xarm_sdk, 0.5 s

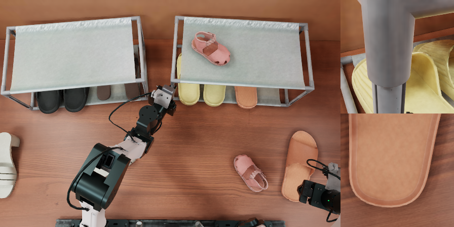R 130 -454 137, 16 -3 -99, -29 -96 -1, 92. L 495 0 125, 87 -47 -14, -47 -88 0, 12. Camera 152 6 969, 28 0 -96, 1 -100 0
right.set_servo_cartesian([129.9, -453.9, 136.6, -179.3, -9.1, -16.7])
right.set_gripper_position(838)
left.set_servo_cartesian([495.2, 0.4, 124.8, 179.8, -82.1, -27.9])
left.set_gripper_position(106)

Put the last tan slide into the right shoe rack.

right.set_servo_cartesian([114.2, -446.8, 97.5, -179.5, -9.6, -16.9])
right.set_gripper_position(849)
left.set_servo_cartesian([495.2, 0.4, 124.8, 179.2, -82.1, -27.4])
left.set_gripper_position(0)
